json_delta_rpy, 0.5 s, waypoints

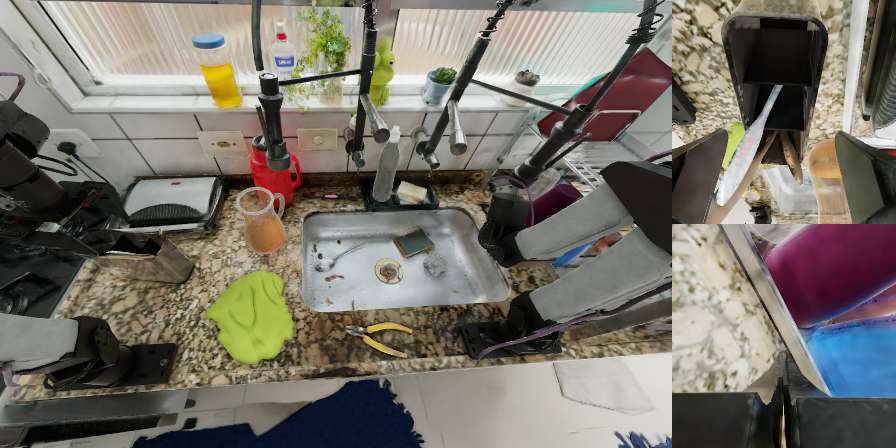R 258 -547 50, 52 -80 -30, -47 -56 68, 0. L 218 432 162, -1 3 -100, 99 -14 -1, 87. Camera -83 0 561, 60 -7 -79, -7 -100 3

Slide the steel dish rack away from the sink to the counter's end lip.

{"right": {"position": {"x": 3.4, "y": -11.9, "z": -4.3}, "rotation": {"roll": 0.8, "pitch": 0.6, "yaw": 2.3}}, "left": {"position": {"x": 0.0, "y": -0.1, "z": 0.0}}}
